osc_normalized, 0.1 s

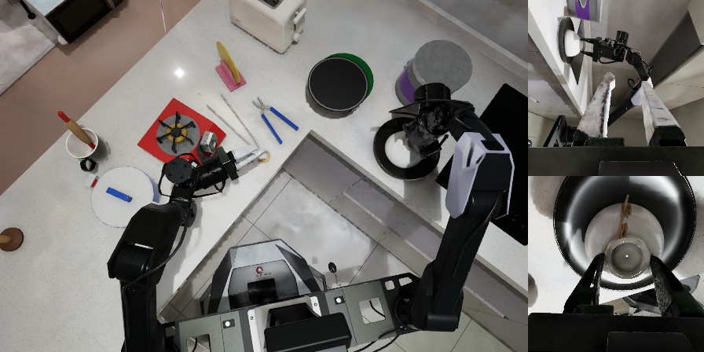R 422 -447 80, 6 -20 -98, -97 -26 -1, 50. L 437 7 203, 25 -97 4, 16 9 98, 34. Camera 206 25 933, 23 -4 -97, -17 -98 0

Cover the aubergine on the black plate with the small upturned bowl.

[0.000, 0.000, 0.000, 0.000, 0.000, 0.000, -0.31, 0.000, 0.000, 0.000, 0.000, 0.000, 0.000, 0.33]
